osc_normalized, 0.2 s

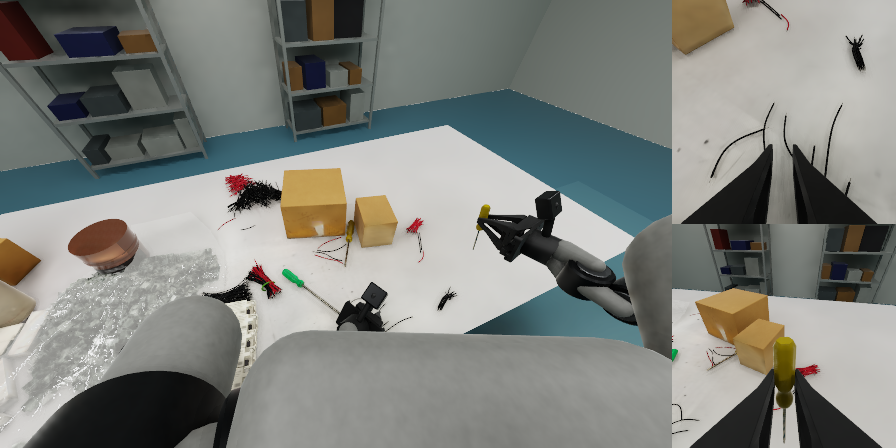R 446 -277 246, 80 57 -18, 58 -81 0, 17. L 314 -39 40, 62 -53 -58, -64 -76 1, 17. Base. Camera 61 58 631, 69 1 -73, 2 -100 1

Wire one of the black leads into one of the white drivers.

[0.000, 0.000, 0.000, 0.000, 0.000, 0.000, 1.00, 0.001, -0.017, -0.041, 0.000, 0.018, 0.004, 0.60, 0.000, 0.000, 0.000]
